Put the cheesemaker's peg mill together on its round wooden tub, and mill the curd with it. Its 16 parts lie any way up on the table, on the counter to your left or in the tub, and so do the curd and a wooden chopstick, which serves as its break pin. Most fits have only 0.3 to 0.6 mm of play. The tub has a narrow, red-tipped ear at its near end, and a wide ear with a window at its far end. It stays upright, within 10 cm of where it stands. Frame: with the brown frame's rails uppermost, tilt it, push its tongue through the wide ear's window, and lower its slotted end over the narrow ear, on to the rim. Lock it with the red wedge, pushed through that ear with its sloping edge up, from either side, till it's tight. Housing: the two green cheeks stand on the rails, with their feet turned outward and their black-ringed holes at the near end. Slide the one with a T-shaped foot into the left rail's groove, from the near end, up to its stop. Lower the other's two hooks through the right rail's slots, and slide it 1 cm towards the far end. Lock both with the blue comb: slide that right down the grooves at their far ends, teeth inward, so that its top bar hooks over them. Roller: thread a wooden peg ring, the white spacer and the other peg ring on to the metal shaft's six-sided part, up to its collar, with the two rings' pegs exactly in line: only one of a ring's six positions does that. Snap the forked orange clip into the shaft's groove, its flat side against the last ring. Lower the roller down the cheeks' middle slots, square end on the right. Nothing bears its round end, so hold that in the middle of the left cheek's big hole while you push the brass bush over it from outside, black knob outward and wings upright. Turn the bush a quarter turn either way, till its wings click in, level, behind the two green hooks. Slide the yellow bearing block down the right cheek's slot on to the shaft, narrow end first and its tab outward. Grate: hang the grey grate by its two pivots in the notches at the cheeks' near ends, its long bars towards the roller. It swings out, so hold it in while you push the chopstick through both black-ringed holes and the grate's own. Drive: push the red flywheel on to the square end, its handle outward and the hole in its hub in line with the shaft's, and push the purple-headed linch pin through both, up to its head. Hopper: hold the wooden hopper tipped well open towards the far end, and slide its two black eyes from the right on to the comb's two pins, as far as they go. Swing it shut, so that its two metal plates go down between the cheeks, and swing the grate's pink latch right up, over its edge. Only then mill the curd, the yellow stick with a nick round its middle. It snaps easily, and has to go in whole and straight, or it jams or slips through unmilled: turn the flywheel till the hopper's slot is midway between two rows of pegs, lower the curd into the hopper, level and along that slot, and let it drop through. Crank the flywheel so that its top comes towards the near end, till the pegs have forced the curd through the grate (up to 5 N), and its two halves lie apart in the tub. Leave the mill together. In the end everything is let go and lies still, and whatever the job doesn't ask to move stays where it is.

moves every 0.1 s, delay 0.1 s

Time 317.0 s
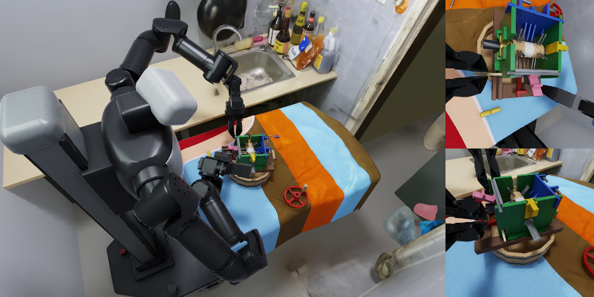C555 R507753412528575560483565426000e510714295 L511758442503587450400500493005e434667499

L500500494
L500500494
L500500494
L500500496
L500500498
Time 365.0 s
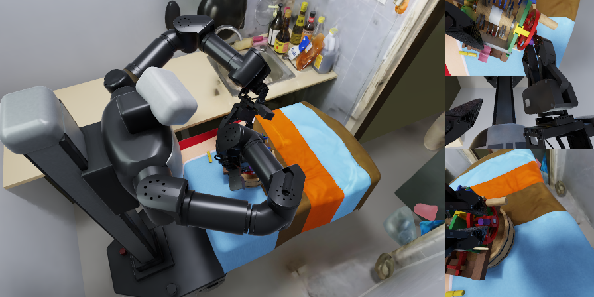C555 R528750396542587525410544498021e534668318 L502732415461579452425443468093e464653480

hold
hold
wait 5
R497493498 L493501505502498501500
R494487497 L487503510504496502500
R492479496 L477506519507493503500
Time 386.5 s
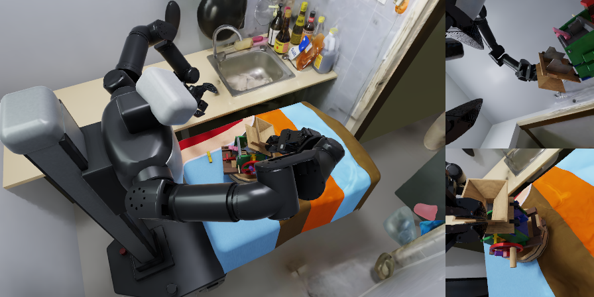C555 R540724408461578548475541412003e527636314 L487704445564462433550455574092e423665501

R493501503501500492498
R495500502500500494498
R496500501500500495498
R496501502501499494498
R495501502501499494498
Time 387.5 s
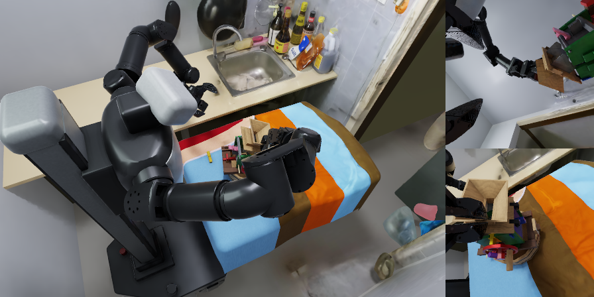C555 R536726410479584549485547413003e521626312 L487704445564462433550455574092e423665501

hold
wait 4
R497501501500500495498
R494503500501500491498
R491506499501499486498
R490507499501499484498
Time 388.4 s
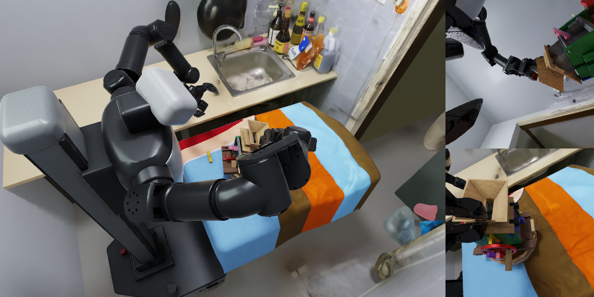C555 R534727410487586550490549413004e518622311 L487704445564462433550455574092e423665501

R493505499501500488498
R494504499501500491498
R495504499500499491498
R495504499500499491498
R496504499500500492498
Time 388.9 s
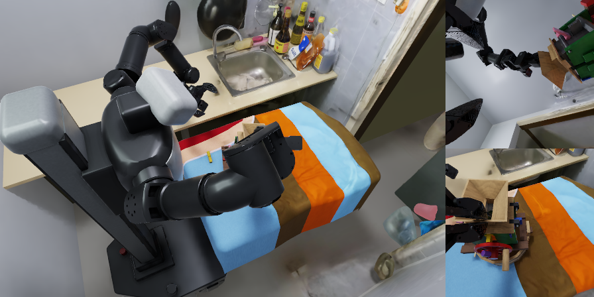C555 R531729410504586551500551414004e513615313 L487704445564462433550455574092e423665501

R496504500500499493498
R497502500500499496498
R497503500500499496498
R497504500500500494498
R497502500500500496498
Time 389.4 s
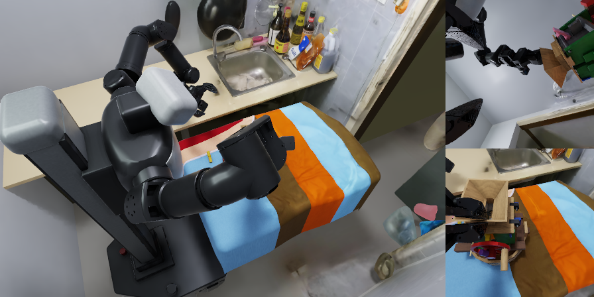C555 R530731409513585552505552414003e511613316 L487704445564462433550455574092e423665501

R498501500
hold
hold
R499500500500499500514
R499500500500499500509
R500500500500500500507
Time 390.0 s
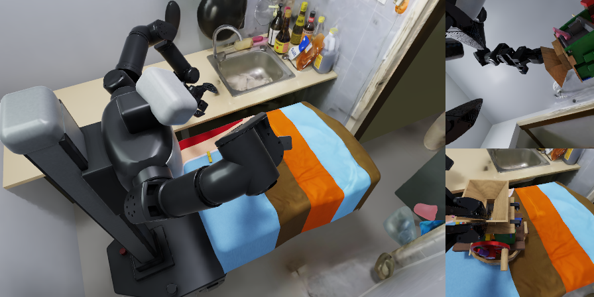C555 R529732409514584552506552415005e511612317 L487704445564462433550455574092e423665501

R503500499
R503500499
R503500499
R503500499
R503500499
R503500499
R502500499
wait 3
R500495496 L501505497503499499500
R499490493 L503510495507497498500
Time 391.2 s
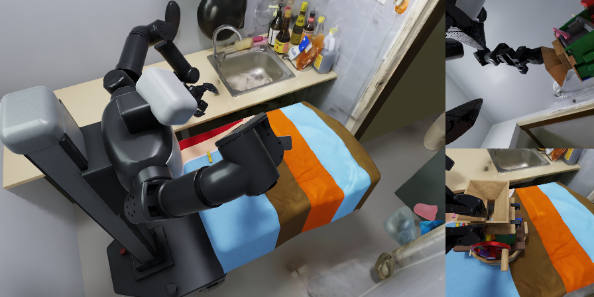C555 R529731410514584552506552415011e511613317 L487704445564462433550455574092e423665501

R497483489500501501500 L504519489514495497482
R497478485500503503500 L506526485519493496482
R502483486501509509500 L506529484522493495466
R506491489502515515500 L506530483523492495474
R509498490502517518506 L506529484522491494460
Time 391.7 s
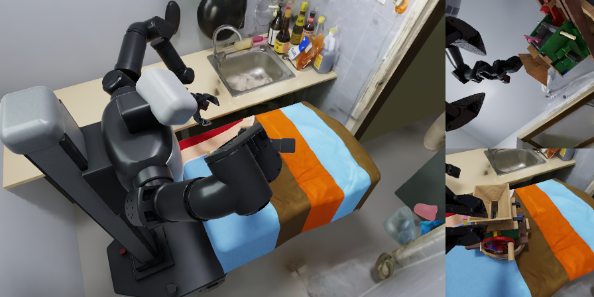C555 R528724403511585551493552415011e507611306 L491717439569479431538429560067e420661501

R508501490501517519506 L506529483521492494460
R508504490501517519511 L506529483522492495460
R508505490501517518508 L506528482522492495462
R508507490501517518511 L506527482521492494475
R507508490501516518508 L506528481521492494488e482523501
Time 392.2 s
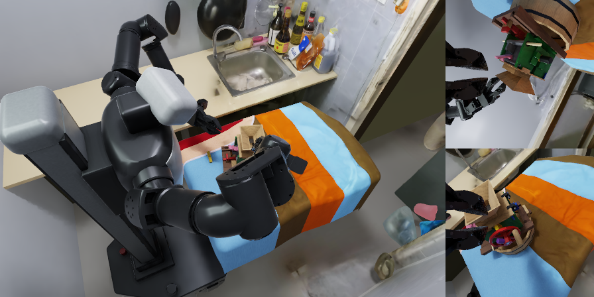C555 R532724398499586551456546423021e510617298 L495732432577497437523408532012e413660502

R507509489501517519512 L506527481521492494500e487528500
R508510489501518520509 L507524483519491494500
R508512489501519520512e510523485 L504518485514494496500
R509514488501519521508e510524485 L501514485509497498500
R507515490502518521505 L500507492504499499500
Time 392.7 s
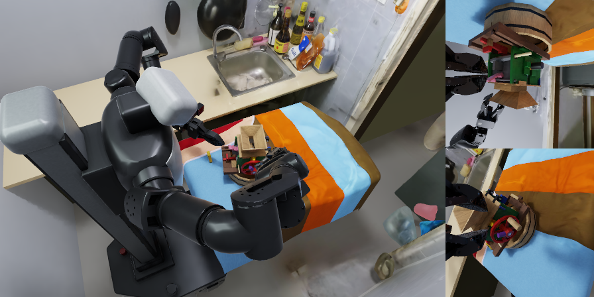C555 R536729392485582556419522446037e514626291 L498746425586510451510401497000e412672502

R509516489502519521500 L499502495
R508519487501519521500
R508520487500519521500
R507522488500518520500
R507522489501517518500e506526490
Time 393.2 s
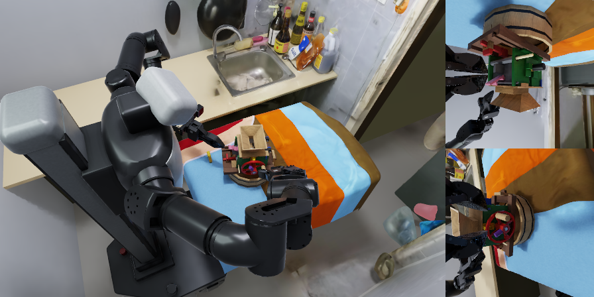C555 R540737387476573565403489477039e518636287 L498747423587511451510401495000e414674502

R505519491501513514500e504523491
R503512496501508510500
R502506499500504505500
R501503499
hold
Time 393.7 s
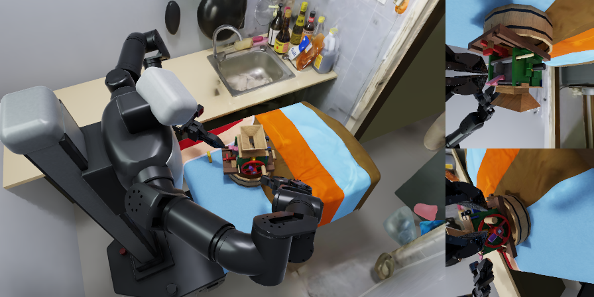C555 R542743384475568569404471493039e519643284 L498747423587511451510401495000e415674502

hold
L506501496
L512501493
L516501490
L518502490
L513498492
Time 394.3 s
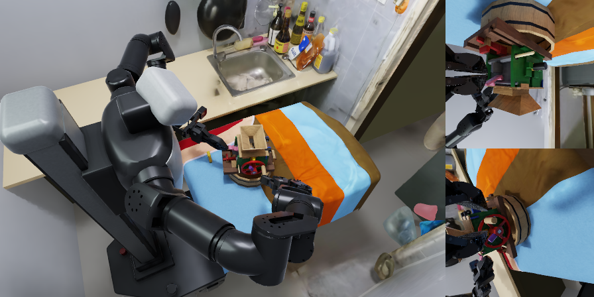C555 R542743384475568569404471493039e519643284 L503748420587511451510401496000e419676501

L508492496
L504489499
L503487501
L503488501
L505488501
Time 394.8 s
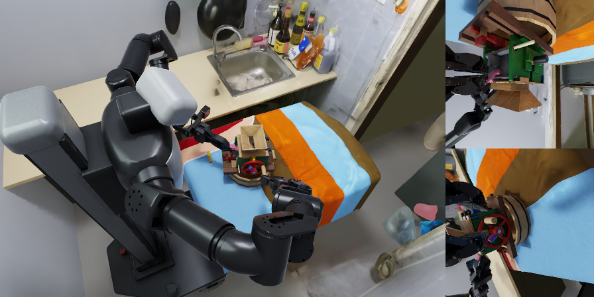C555 R542743384475568569404471493039e520643284 L506744419587511451510401495000e421675501

L506489501
L506490501e492497501
L506493501e493499501
L507493501
L506495501
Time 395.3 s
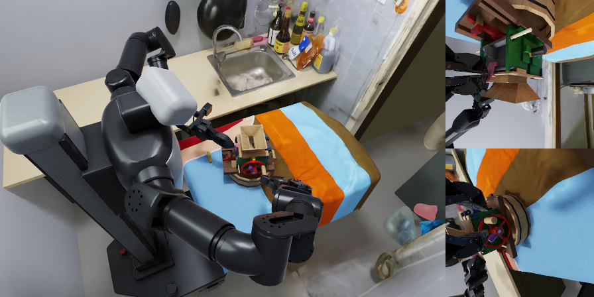C555 R542743384475568569404471493039e520643284 L509740419587511451510401495000e419673502

L506495501
L504497501
L502498501
hold
hold
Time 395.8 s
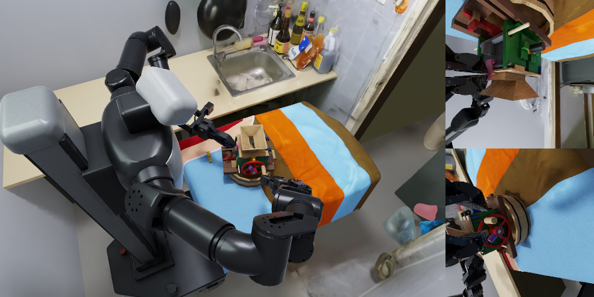C555 R542743384475568569404471493039e520643284 L510739419587511451510401496000e417672502

L495499502
L489498504
L478499510502502500500
L472499516505504499500
L479502518510507497500
L488504515514511494500
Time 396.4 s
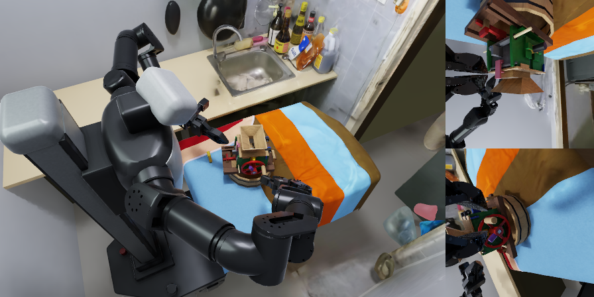C555 R542743384475568569404471493039e520643284 L501737422583512446507401490000e406669502

L492505513518515492514e491486499
L491508512519517492510e503481500
L493509513519517492519
L491510511519518492512
L490512511519517492519
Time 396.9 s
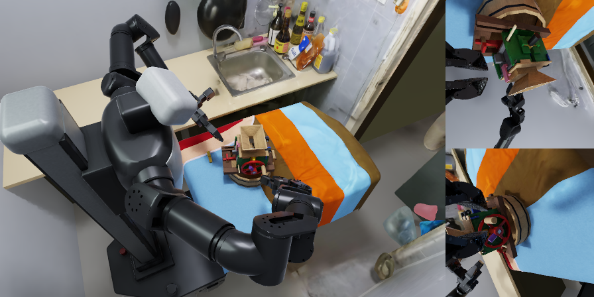C555 R542743384475568569404471493039e520643284 L496740426567520429486409461014e404661501

L490513511519517492514
L491513510519518492519
L492513510519518492513
L492513510519518492509e510489498
L492513510519517492500e508490498
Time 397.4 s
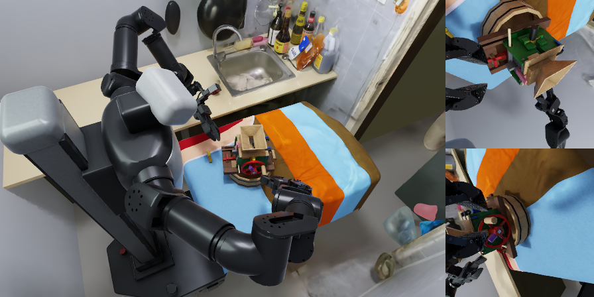C555 R542743384475568569404471493039e520643284 L491746430548536420461427444036e412653501

L493514511518517491512
L492515510518518491511
L493517510519517492508
L492517509519518492500
L492517508518518491500
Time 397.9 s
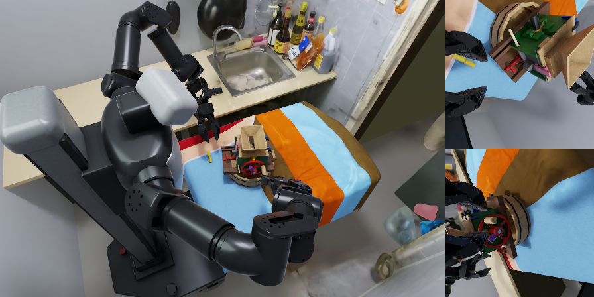C555 R542743384475568569404471493039e520643284 L485755435527560425430459442049e419646499

L492518509518518491500e511493496
L490519508518518492500
L491520507518518492500
L490521506517517493500
L490521505515516494500
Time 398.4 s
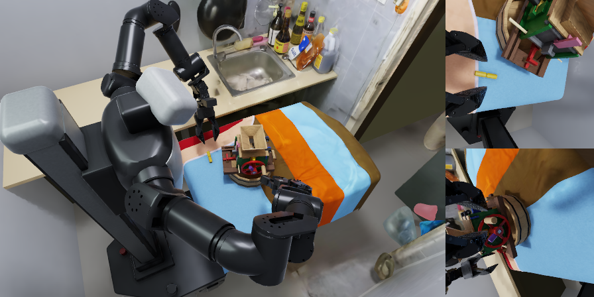C555 R542743384475568569404471493039e520643284 L481766441516579441409489460049e426642496

L492516503511512496500
L494511501508508497500
L496505500504504498500e501501500
L497501498e497503502
hold
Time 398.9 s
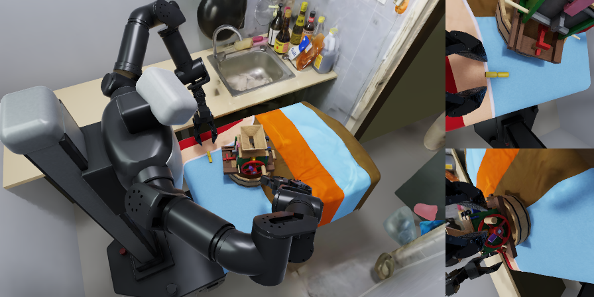C555 R542743384475568569404471493039e520643284 L478772442513587452404500474049e432640494

hold
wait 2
L501506496499500500495
L502513493499500500495
L503520490500499500495
L503523488500499501495
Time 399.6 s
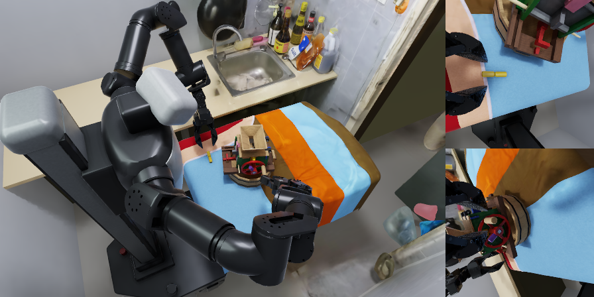C555 R542743384475568569404471493039e520643284 L479775440514586451404500473046e433643495

L502520488500500501495
L502516491500500500495
L502513493500500500495
L502513495
L502511496
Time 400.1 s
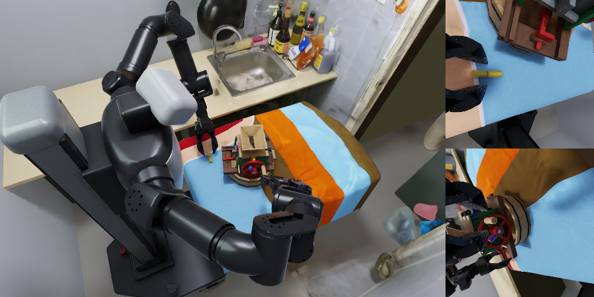C555 R542743384475568569404471493039e520643284 L480783435513586451404500473039e440650495

L501509496e502510501
L501505498e499506502
hold
L500501501500500500495
L500501501500500500495
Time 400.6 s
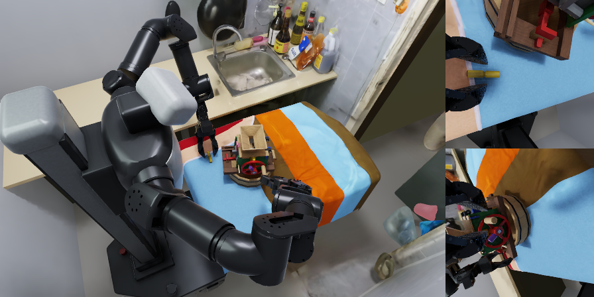C555 R542743384475568569404471493039e520643284 L480785434513586451404500473038e442653495

L500500501500500500495
L500500501500500500495
L500500501500500500495
L500500500500500500495
L500500501500500500495
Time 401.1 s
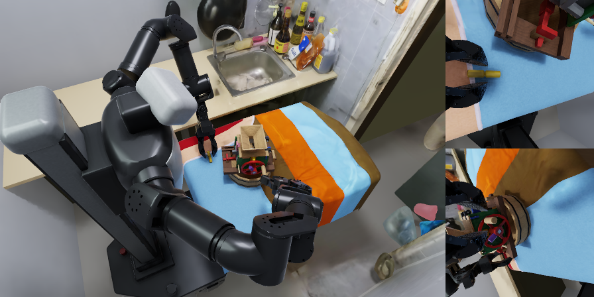C555 R542743384475568569404471493039e520643284 L480786434513586451404500473031e442654495

L500500500500500500495
L500500500500500500495
L500500500500499500495
L500500500500499500495
L500500500500500500495
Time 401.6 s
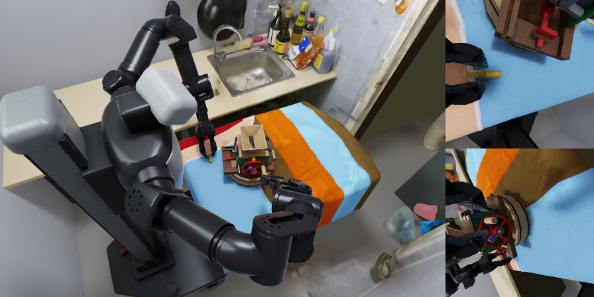C555 R542743384475568569404471493039e520643284 L480786434513586451404500473024e441654495

L500501500500500500495
L500501500500500500495
L500500500500500500495
L500500500500500500495
L500500500500500500495
